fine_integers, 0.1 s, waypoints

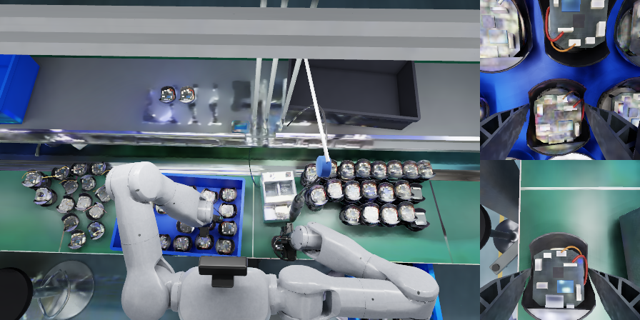R 155 -202 42, 0 27 -96, 100 0 0, 64. L 236 118 24, 0 0 -100, -100 4 0, 64. Camera 71 -45 1254, 35 2 -94, 2 -100 -1
15527,-20205,4170,-20795,-20778,-2862,6448,23572,11778,2443,21788,-22610,24,6375

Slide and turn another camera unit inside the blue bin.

15492,-18935,3576,-20770,-20764,-2916,5042,22276,11748,2463,21822,-22481,-10,4952
